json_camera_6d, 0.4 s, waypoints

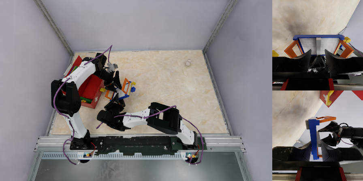R -109 38 838, -12 -69 72, -62 -52 -59, 32. L -115 -10 851, 67 43 61, 74 -27 -61, 52. Camera 862, -3 -48 -88
{"right": {"position": [-0.109, 0.038, 0.838], "rotation": [-0.777, 0.514, 0.364, -0.619, -0.516, -0.592], "gripper": 0.032}, "left": {"position": [-0.115, -0.010, 0.851], "rotation": [0.097, -0.862, 0.498, 0.740, -0.272, -0.615], "gripper": 0.052}}

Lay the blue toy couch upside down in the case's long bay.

{"right": {"position": [-0.109, 0.038, 0.837], "rotation": [-0.777, 0.514, 0.364, -0.619, -0.516, -0.592], "gripper": 0.000}, "left": {"position": [-0.109, -0.009, 0.858], "rotation": [0.098, -0.866, 0.490, 0.734, -0.270, -0.623], "gripper": 0.052}}
